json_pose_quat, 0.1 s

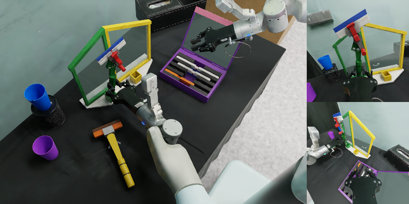R 497 -158 182, 70 51 -50, 59 -81 0, 22. L 631 112 124, 99 -12 0, -12 -97 -21, 22. Camera 213 419 840, 33 -40 -86, -78 -63 0
{"right": {"position": [0.497, -0.158, 0.182], "rotation": [0.154, -0.824, -0.271, -0.474], "gripper": 0.022}, "left": {"position": [0.631, 0.112, 0.124], "rotation": [0.032, -0.699, 0.118, -0.705], "gripper": 0.022}}

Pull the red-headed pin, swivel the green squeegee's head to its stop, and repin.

{"right": {"rotation": [0.154, -0.823, -0.271, -0.474]}, "left": {"position": [0.633, 0.113, 0.121], "rotation": [-0.003, -0.713, 0.085, -0.696], "gripper": 0.000}}
